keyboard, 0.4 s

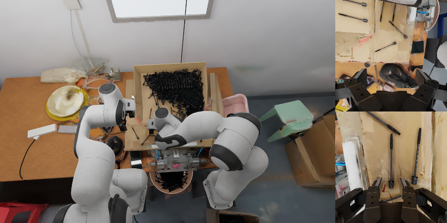R -32 1157 416, 0 100 -1, 5 1 100, 32. L -245 955 421, 2 100 -3, 9 -3 -100, 85. Camera 1322, 0 89 46, 100 0 0

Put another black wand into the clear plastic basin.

R> f2 x1
